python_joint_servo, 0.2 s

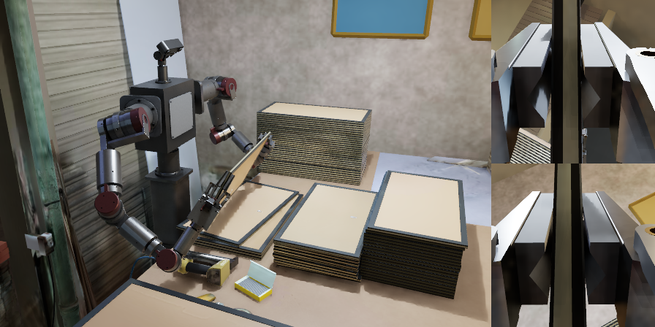R joints 108 -51 -108 -42 9 -96 96, 391 -352 359, 32 67 67, 89 4 -46, 11. L joints 86 79 -71 -64 18 -71 -71, 361 209 346, 31 -79 53, -89 -4 46, 11. Camera 935 -1678 932, -32 88 -34, 94 34 0
right.servo_j([1.885, -0.887, -1.876, -0.733, 0.158, -1.678, 1.676])
right.gripper.move(0.011)
left.servo_j([1.506, 1.370, -1.233, -1.121, 0.317, -1.245, -1.239])
left.gripper.move(0.011)

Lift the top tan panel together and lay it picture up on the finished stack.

right.servo_j([1.888, -0.892, -1.879, -0.741, 0.163, -1.643, 1.697])
right.gripper.move(0.000)
left.servo_j([1.489, 1.372, -1.232, -1.107, 0.300, -1.231, -1.267])
left.gripper.move(0.000)
